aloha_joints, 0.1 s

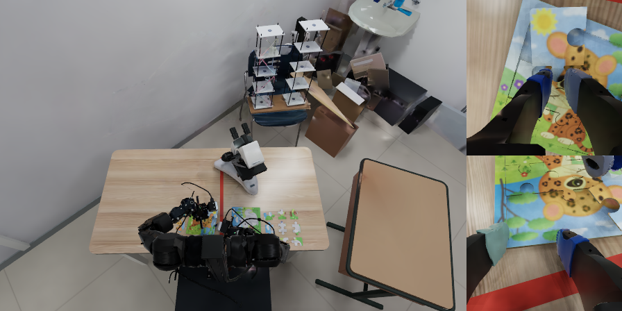R joints 11 24 -67 58 7 15 28, 179 41 15, 25 84 -49, 96 -28 1, 40. L joints -37 -35 69 77 -30 -29 40, 252 79 34, 6 -34 -94, -98 -19 0, 11. Camera -155 -47 1329, 51 -1 -86, 0 -100 1
[-0.638, -0.607, 1.206, 1.339, -0.519, -0.513, 0.692, 0.11, 0.200, 0.412, -1.162, 1.016, 0.126, 0.259, 0.483, 0.39]

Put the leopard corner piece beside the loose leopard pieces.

[-0.593, -0.657, 1.182, 1.419, -0.559, -0.418, 0.730, 0.05, 0.190, 0.429, -1.176, 0.997, 0.116, 0.263, 0.431, 0.39]
